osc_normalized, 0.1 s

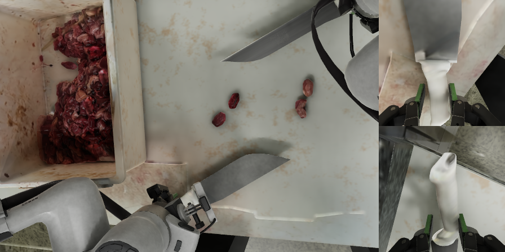R 649 -120 51, 17 7 -98, -89 -42 -19, 42. L 214 251 48, -3 6 -100, -89 -45 0, 41. Camera 453 -14 841, -6 28 -96, -2 -96 -28

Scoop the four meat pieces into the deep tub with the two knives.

[-0.014, 0.003, 0.012, 0.036, -0.045, 0.098, 0.95, 0.007, -0.033, 0.005, 0.010, -0.013, 0.108, 0.98]
